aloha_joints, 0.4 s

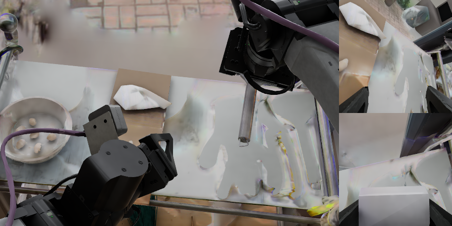R joints 18 121 124 -70 18 34, 480 -205 127, 46 -17 -87, -34 -94 1, 60. L joints -50 96 59 9 -19 -60, 351 -28 96, 79 -43 -44, -2 -72 69, 57. Camera -6 2 714, 56 -8 -82, -5 -100 6
[-0.881, 1.675, 1.032, 0.159, -0.340, -1.048, 0.64, 0.319, 2.106, 2.159, -1.217, 0.312, 0.597, 0.67]

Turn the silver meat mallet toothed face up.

[-1.106, 2.007, 1.163, 0.800, -0.978, -1.587, 0.65, 0.319, 2.106, 2.159, -1.217, 0.312, 0.597, 0.44]
